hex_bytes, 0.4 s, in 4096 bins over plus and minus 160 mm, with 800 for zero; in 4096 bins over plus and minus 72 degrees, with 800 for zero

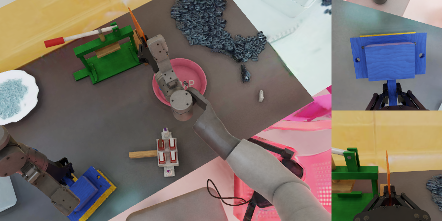R -106 741 481, -43 11 90, 90 -5 44, 3. L -308 766 70, 13 98 -12, -67 0 -74, 15. Camera 855, -5 95 32, 100 6 0

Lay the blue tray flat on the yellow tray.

7E37E983D7DC7D383BFFF800800800800800800FFF
